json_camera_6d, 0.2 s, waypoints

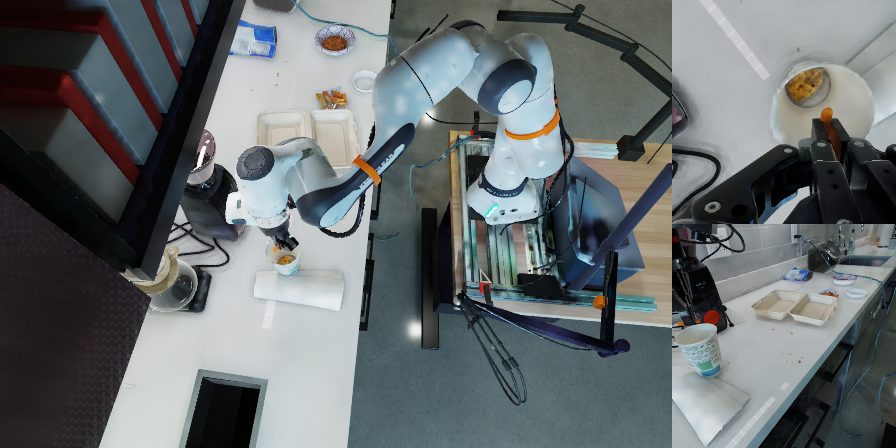R -137 47 1056, 1 45 89, 72 62 -32, 8. Camera 1114, -1 -45 -89
{"arm": {"position": [-0.137, 0.047, 1.056], "rotation": [0.697, -0.644, 0.317, 0.717, 0.621, -0.316], "gripper": 0.008}}

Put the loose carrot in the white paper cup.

{"arm": {"position": [-0.135, 0.048, 1.058], "rotation": [0.697, -0.644, 0.316, 0.717, 0.621, -0.316], "gripper": 0.000}}
